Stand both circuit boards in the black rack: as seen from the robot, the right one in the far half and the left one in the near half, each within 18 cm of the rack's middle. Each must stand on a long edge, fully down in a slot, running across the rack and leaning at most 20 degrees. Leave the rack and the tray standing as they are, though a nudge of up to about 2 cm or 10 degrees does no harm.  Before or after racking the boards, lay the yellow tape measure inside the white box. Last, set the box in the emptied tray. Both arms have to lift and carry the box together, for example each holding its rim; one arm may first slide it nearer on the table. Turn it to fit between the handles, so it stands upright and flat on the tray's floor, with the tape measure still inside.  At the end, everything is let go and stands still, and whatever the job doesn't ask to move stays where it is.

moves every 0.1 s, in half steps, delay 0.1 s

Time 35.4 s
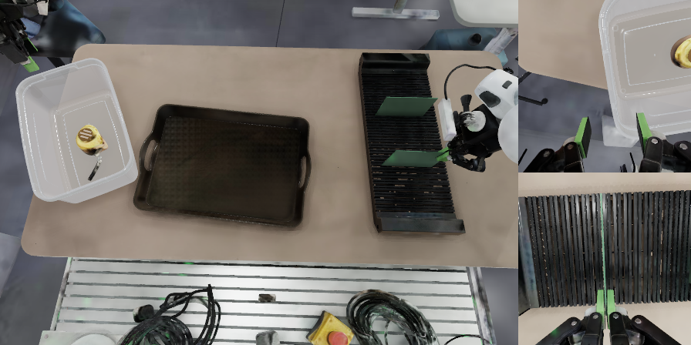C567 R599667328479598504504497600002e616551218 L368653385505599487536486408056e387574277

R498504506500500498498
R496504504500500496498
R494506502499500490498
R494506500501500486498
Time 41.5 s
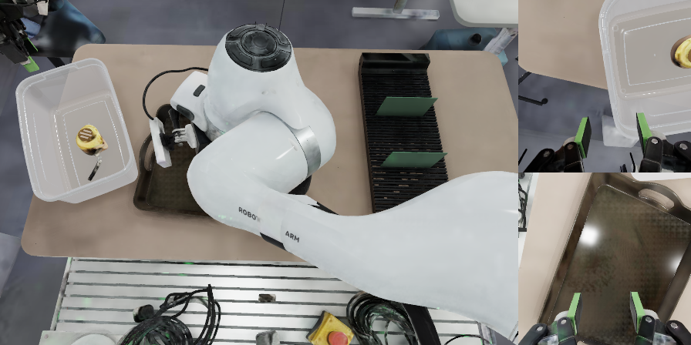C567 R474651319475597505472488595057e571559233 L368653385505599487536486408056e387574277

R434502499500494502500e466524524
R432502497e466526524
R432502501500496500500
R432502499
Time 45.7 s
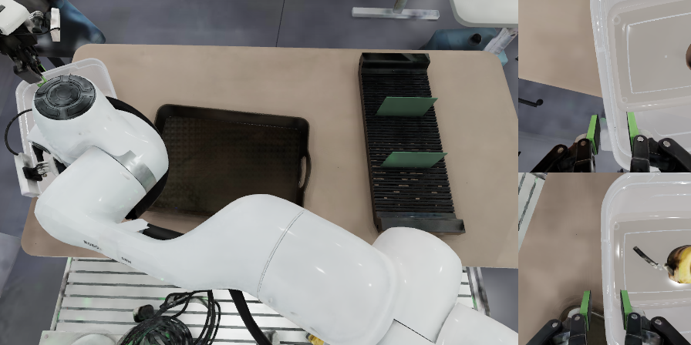C567 R414667316472596503463487592030e534605249 L367667382505599487538486409031e386573276

R498500500500500500475 L500500502500500500474
R500500498500500500484 L500500502500500500483
R502500498500500500491 L498498502500500500491
R502500498500500500491 L498498502500500500491
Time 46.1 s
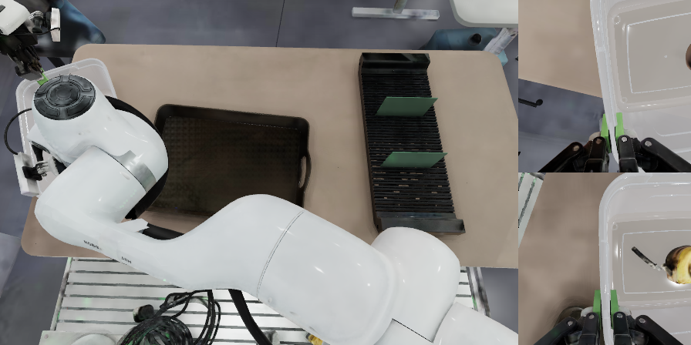C567 R414667316471596503463486592009e534605249 L367667382505599487538486409009e386573276

R502500498498500500491 L498498502500500500491
R502474498 L498474502
R502450498 L498448502
R500432496 L498430502
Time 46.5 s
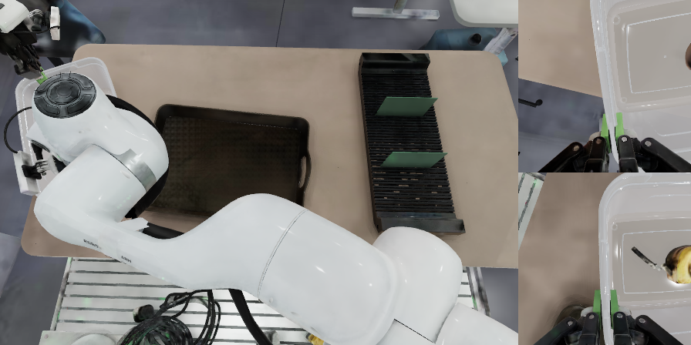C567 R414665316471596503463486592009e534605250 L367665382506599486538485409009e387573276

R500436496 L498434500
R500468498 L496468502
R500492500 L496492502
R500504498 L496504502
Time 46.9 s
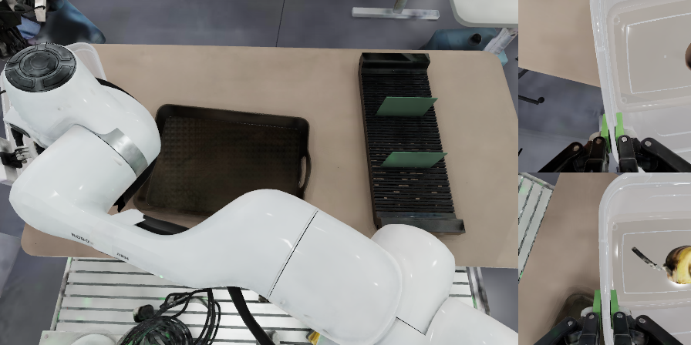C567 R414654316471596502463486592009e534608251 L367655382506599486538485409009e387572274

hold
L496496502
L496496502
hold
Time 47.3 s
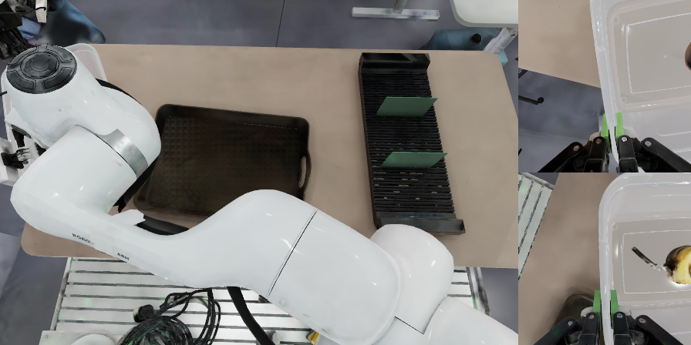C567 R414655316471596503463486592009e534608251 L367655382506599486538485409009e387572274

hold
hold
R522486499500494500491 L508486493502494502491
R546472501500488500491 L517474485502488502491
R568476501500484500491 L530478476500484500491
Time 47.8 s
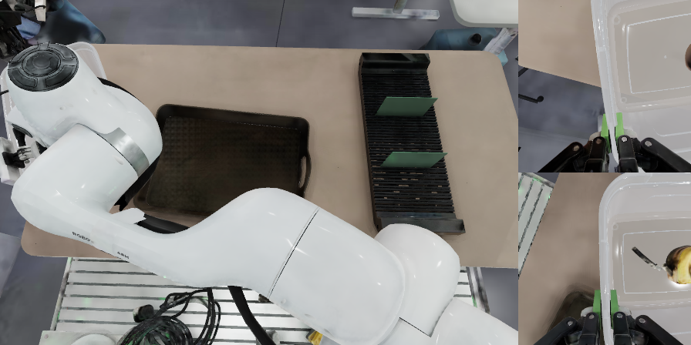C567 R416653317471596502460486591009e536604250 L368653381506599487541486410009e387571273

R572492501498484500491 L532494472500484500491
R567508505500482500491 L528508474500484500491
R567506505500482500491 L528504474500482500491
R569498505500482502491 L532498470500482500491
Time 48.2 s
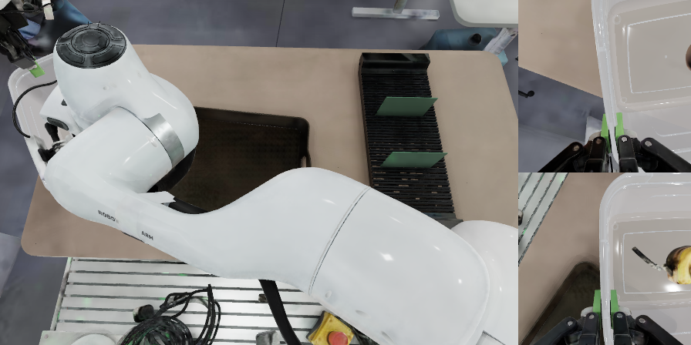C567 R430651318472596499449486585009e546584247 L374651376507599488551486415009e390566267

R571500507498482502491 L534500470500484500491
R569502507498482502491 L534504470502484502491
R569500509500482500491 L534502468500482500491
R569500509500482500491 L536502467500482500491
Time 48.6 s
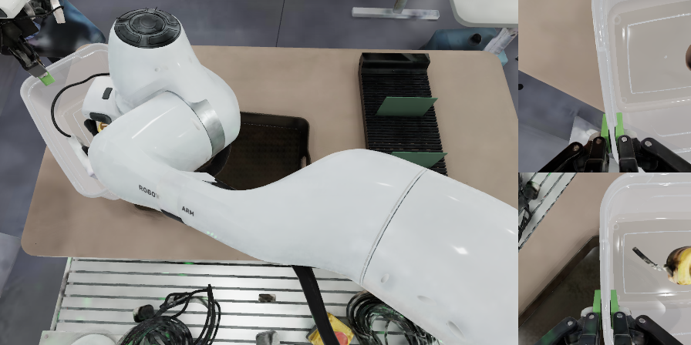C567 R445651319472596494439487578009e554574246 L382651370509599489562486423009e392562261

R569500511500482502491 L538502465500482500491
R569500513500482502491 L540502465500482502491
R569498513500482502491 L540500463500482500491
R567498511500482500491 L541502461500482500491
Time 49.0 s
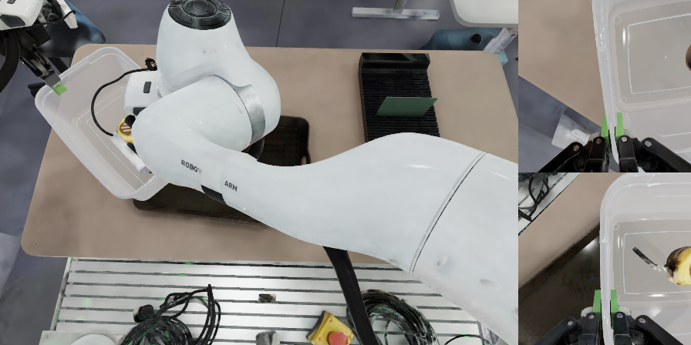C567 R459651322473596491429487569009e562568245 L390651364510599490572486432009e394558253

R567500513500482500491 L543504461500482500491
R567500515500482500491 L545502461500482500491
R567498517500482502491 L545502459500480500491
R567498519500482502491 L549502457500480500491
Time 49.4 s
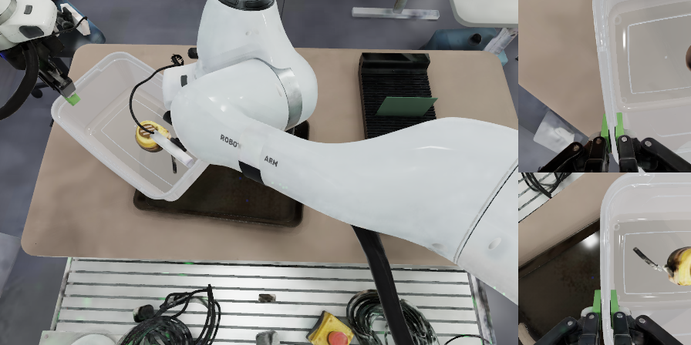C567 R473651324475596487420487558009e568565244 L398651357511599491580486442009e396555245

R567498519500482502491 L551502456500480500491
R567498519500480500491 L553502454500480500491
R565498520500480502491 L553502454500480500491
R566498522502480502491 L555502454500480500491
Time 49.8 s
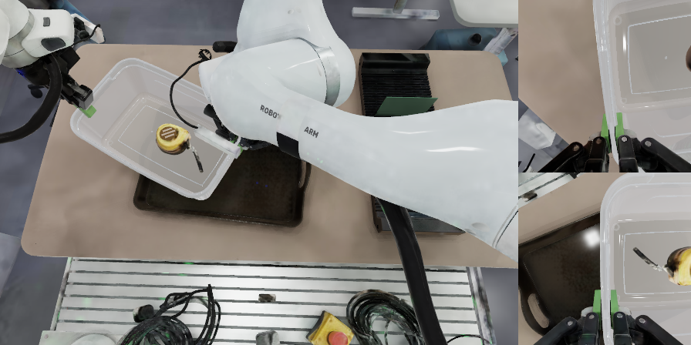C567 R487651327477596483412487546009e573562244 L408650349512599494588486455009e397553237

R566500522502480502491 L557504454498480500491
R564498522502480500491 L559504452498480500491
R562498522500482500491 L559504452498480500491
R558498522502482500491 L559504454500480500491
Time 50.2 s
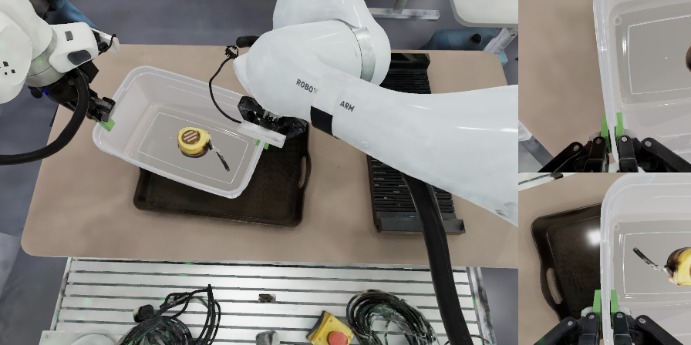C567 R501651331479596479406487532009e577561245 L420650341513599495594486469009e398552228

R556498522502482502491 L559504454500482500491
R552508523502482502491 L557512456500482500491
R550518521500482500491 L557522456498482500491
R531534518502488500491 L540540469498488500491
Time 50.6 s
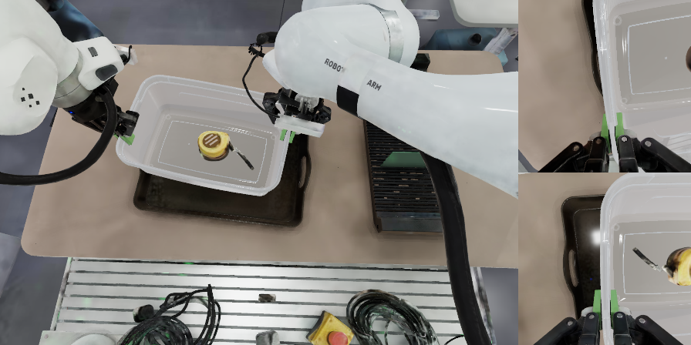C567 R513652334482596476403486519009e579561246 L431651333513599498597486482009e399551222

R515542513e507506518 L523548480
R503540510502498502491e507506516 L511544487498496498491
R503520510 L511524489
R499514510 L507518491
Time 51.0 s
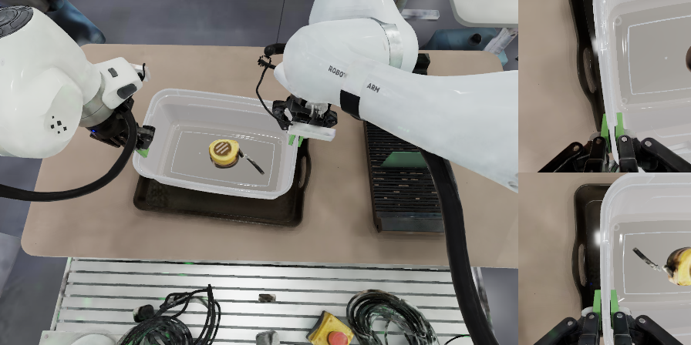C567 R517660335484595475402487514009e580562249 L435659330514599498598486487009e400551222

R497516508 L504520494
R496522506 L504526494
R496520506 L504522494
R496512506 L503516492
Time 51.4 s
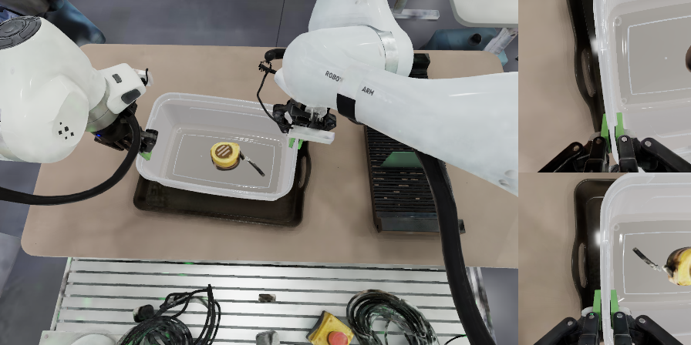C567 R517663335484595475402487514009e580563250 L435663330514599498598486487009e400551224

R497512508 L503516492
R497516508 L505520492
R497516508 L506520494
R496508506 L506512494
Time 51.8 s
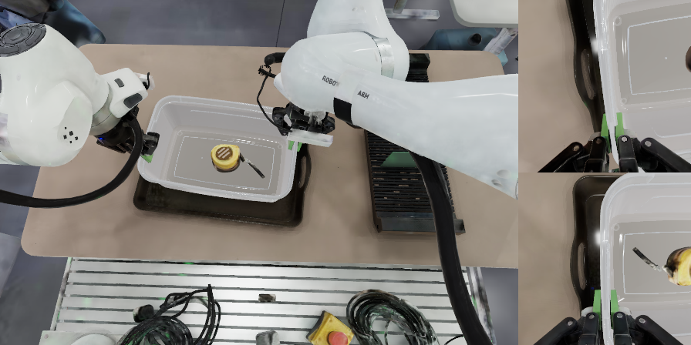C567 R517666335484595475402487514009e579563250 L435666330514599498598486487009e400551225

R496502506 L506504494
R498502506 L505504492
R498502506 L505504492
R498502506 L505504492
R498502506 L506504494
R496502506 L504502496
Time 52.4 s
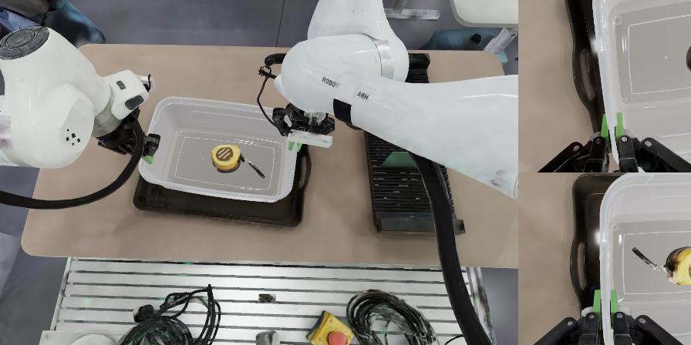C567 R517667336483595475402486514009e579563250 L436667330514599498598486487009e400551225

R496502504 L504500496
R496502504 L502500498
R496502504
R496502504
R496502504
R496502504
R496502502
R496502502
R496502502
R496502502
R496502502502500500537 L502500498500502500537
R496500502502500500537 L502500498500502500537
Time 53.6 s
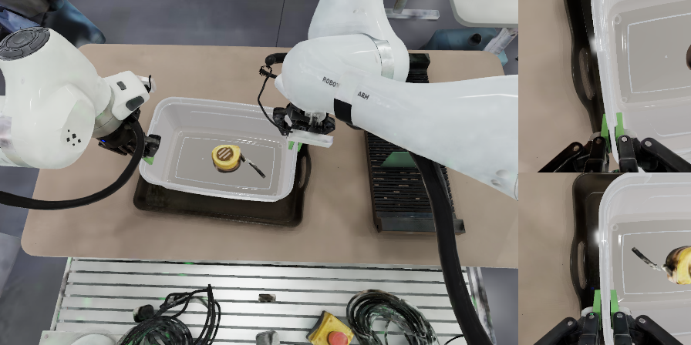C567 R517667336483596476402486514010e579563250 L436667329514599498598486487009e400551225

R496500502502500500536 L502500498500500500536
R504500500498500500526 L492500503500498502527
R506498502498500500518 L490498503502500502519
R502498500500500500509 L494498502502502502510
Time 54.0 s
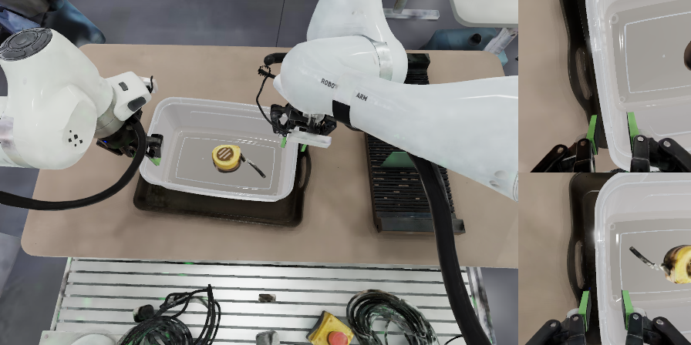C567 R516667336483596476402486515041e579563250 L436667329514599497598486487040e400551225

R502476504 L494476500
R509456509 L492456501
R515440513 L490438501
R515444513 L490442501
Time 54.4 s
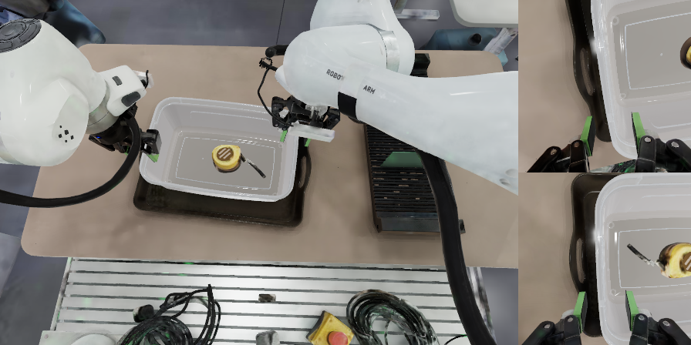C567 R517661338482596477402485514046e580562249 L435661329514599498598486486046e400551222

R511450513 L490448503
R511450513 L492446503
R509468507 L494466500
R504490502e509502507 L498490498
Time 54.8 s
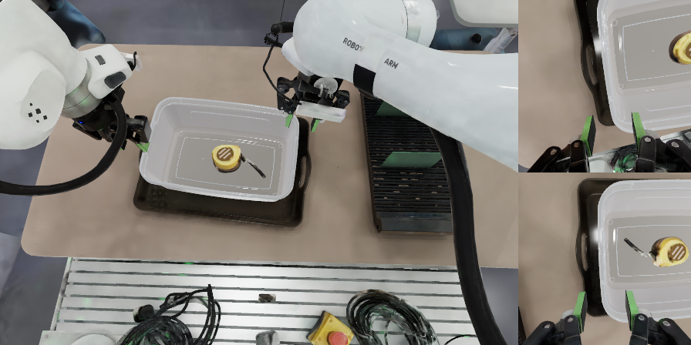C567 R519650340482596477402485514046e581562249 L434650329514599498598486486046e399551218

R502506500e507502508 L500506500
R502504504
hold
hold
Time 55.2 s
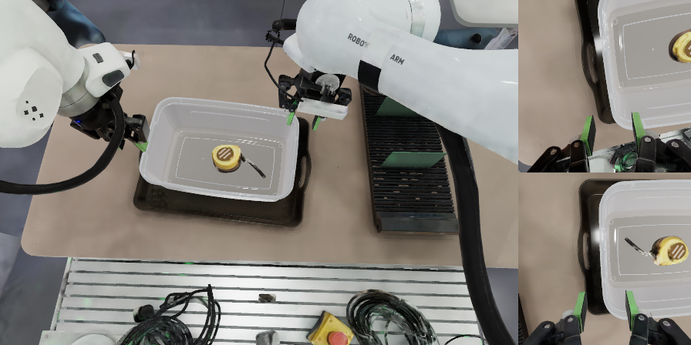C567 R519650340483596476402486515046e582562250 L434650329514599498598486486046e399551217

hold
hold
hold
hold
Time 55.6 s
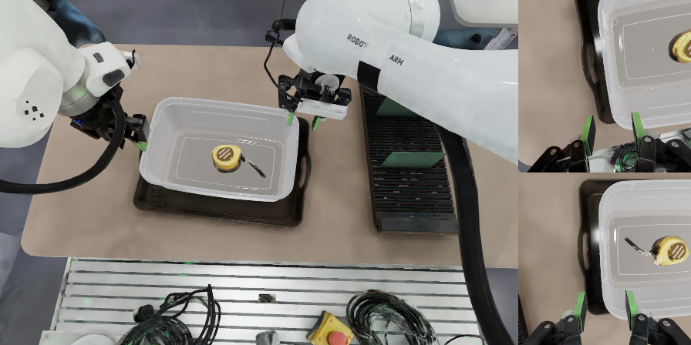C567 R519650340483596477402486515046e582562250 L434649329514599498598486486046e399551217

hold
hold
hold
hold
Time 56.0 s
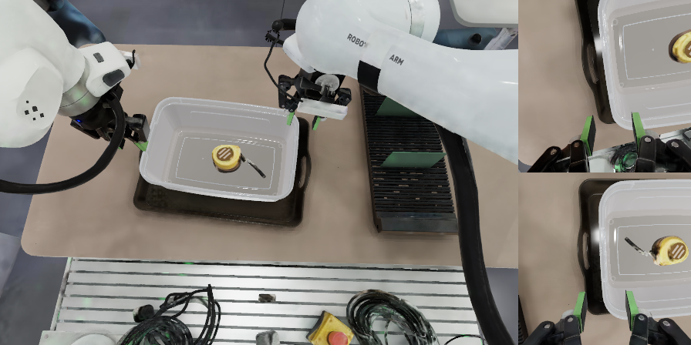C567 R519650340483596477402486515046e582562250 L434649329514599498598486486046e399551217

hold
hold
hold
hold
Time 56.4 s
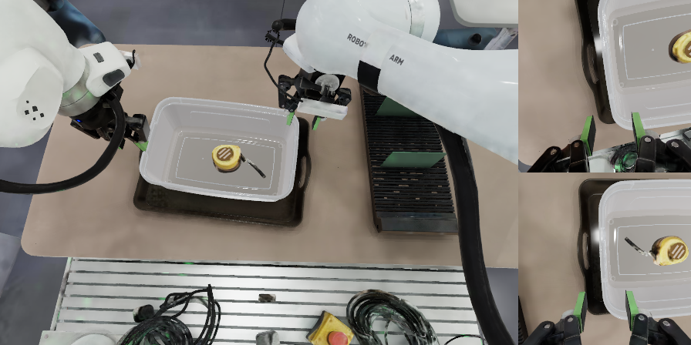C567 R519650341483596477402486515046e582562250 L434649329513599498598486486046e399551217

done
